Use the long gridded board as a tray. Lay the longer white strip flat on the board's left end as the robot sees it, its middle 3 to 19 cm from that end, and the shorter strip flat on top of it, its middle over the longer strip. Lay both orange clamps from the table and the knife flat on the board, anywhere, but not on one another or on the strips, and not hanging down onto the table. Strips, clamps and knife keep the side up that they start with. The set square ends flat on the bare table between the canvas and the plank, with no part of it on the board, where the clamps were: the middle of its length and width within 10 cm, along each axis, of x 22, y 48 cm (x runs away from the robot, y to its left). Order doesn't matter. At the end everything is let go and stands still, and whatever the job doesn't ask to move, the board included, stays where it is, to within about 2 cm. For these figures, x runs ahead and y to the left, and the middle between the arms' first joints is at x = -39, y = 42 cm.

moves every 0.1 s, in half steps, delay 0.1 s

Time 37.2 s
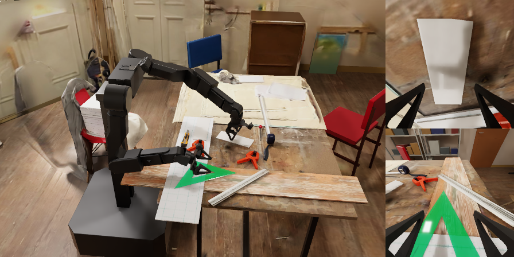C534 R524783583593535493492502400099e403782583 L563797666500600501453501412097e509717713

L504520502
L509540507498498500500
L505552510500494502500
L493558513502494504500
L483550510503498506469
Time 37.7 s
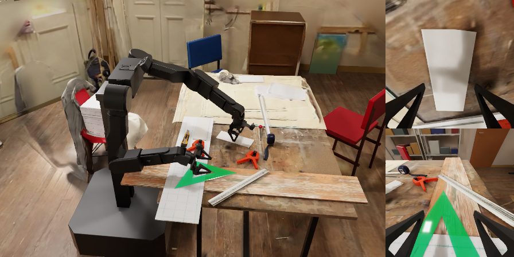C534 R524783583593535493492502400099e403782583 L567800666503600499454500411097e509718710

L483534508503500506469
L488520505502500504481
L490518505
L490518505
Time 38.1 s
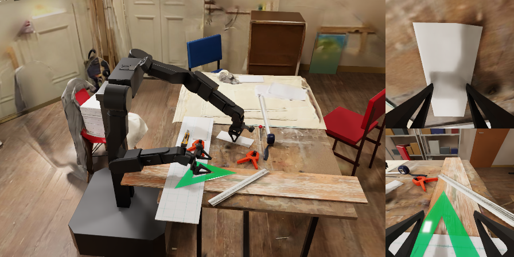C534 R524783583593535493492502400099e403782583 L566803667501600499454500411065e509719708

L490516505
L488516505
L490516505
L490496503
L490476503
L490456503
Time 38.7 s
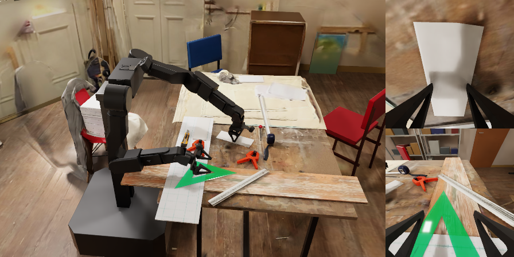C534 R524783583593535493492502400099e403782583 L565803667500600500455500411065e509719709

L498438502
L501426512
L505416512497500494500
L506436503495502494500
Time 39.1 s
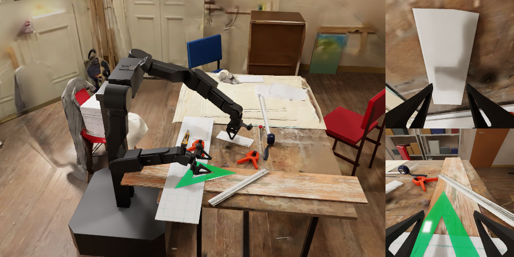C534 R524783583593535493492502400099e403782583 L562797668498600502455501411065e509717713

L508460497495504494500
L508472499
L510474503
L510474503
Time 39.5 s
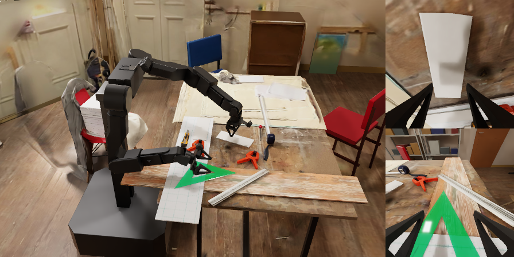C534 R524783583593535493492502400099e403782583 L561794668498600502454501411065e509715716

L511474505
L510476503
L508484501
L502494500
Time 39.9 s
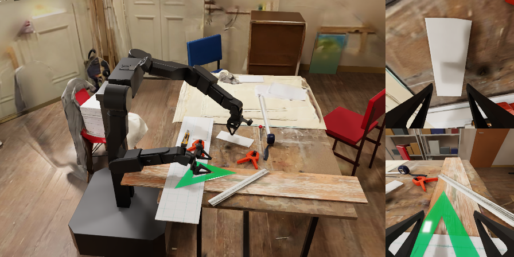C534 R524783583593535493492502400099e403782583 L562791668500600501454501411065e509714717

hold
hold
hold
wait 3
L506514497500498500535
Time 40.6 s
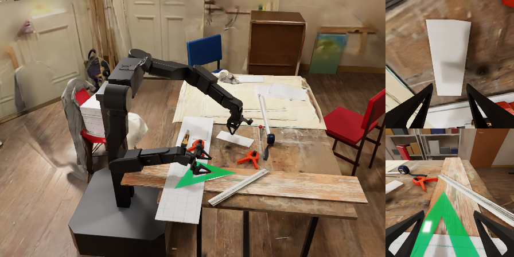C534 R524783583593535493492502400099e403782583 L562791668500600501454500411065e509713717

L510530497500498500535
L510546497500498502522
L505554493502498502505
L493552491
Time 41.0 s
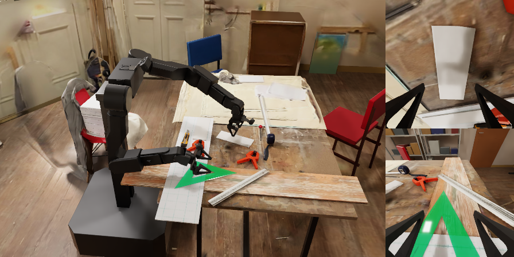C534 R524783583593535493492502400099e403782583 L566793669502600499455501411098e509714716

L487550493
L491544495
L491544495
L487538491
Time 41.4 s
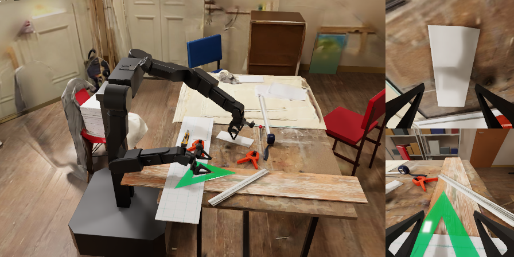C534 R524783583593535493492502400099e403782583 L566797668502600499455500411099e509717713

L487536493
L489534495
L487538493
L487540493
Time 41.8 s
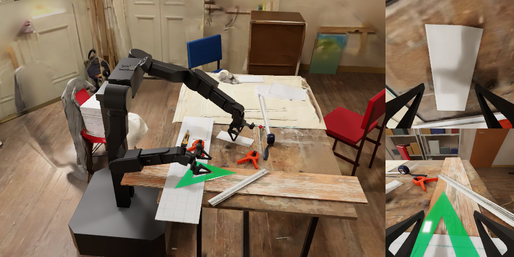C534 R524783583593535493492502400099e403782583 L567799668502600499455500411099e509718712

L485540494
L487534495
L487528495
L487524495
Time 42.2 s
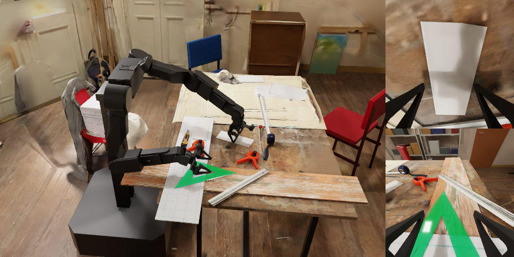C534 R524783583593535493492502400099e403782583 L566802668502600499456499410099e509719710

L487524493
L487524493
L487524493
L487518495
